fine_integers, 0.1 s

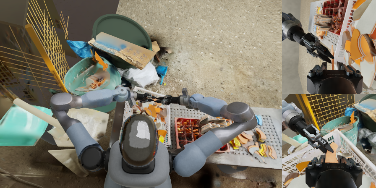R 482 -119 363, 23 87 -43, 83 -41 -38, 38. L 487 -102 366, 25 -79 -56, -17 54 -83, 33. Camera -152 0 1447, 53 0 -85, 3 -100 2
48158,-11861,36326,-19361,-9001,-8596,3751,48651,-10225,36605,-4082,26272,-13900,3267

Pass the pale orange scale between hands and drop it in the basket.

48159,-11860,36328,-19358,-9009,-8598,3418,48778,-10266,36441,-4100,26250,-13863,3235
